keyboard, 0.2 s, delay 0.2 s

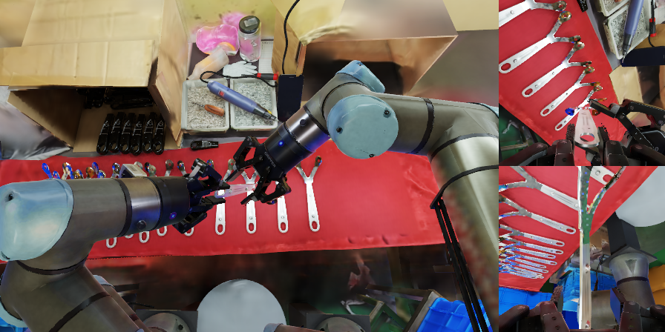R -28 541 163, -67 62 -40, 52 0 -86, 55. L -62 498 144, 53 78 33, 37 -56 74, 27. Camera 788, -1 93 37, 100 1 0

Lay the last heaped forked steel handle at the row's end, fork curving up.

L> k12 q18 l7 x27
